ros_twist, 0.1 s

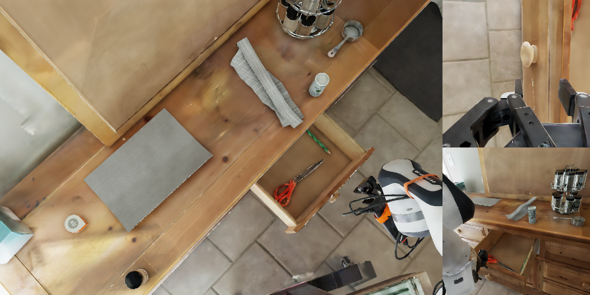R 361 -186 -72, 25 31 -92, 85 39 36, 42. Camera 356 275 1160, 23 -8 -97, -31 -95 0

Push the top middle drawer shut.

twist: {linear: {x: 0.082, y: -0.046, z: -0.259}, angular: {x: 0.45, y: -0.28, z: -0.16}}
gripper: {position: 0.042}
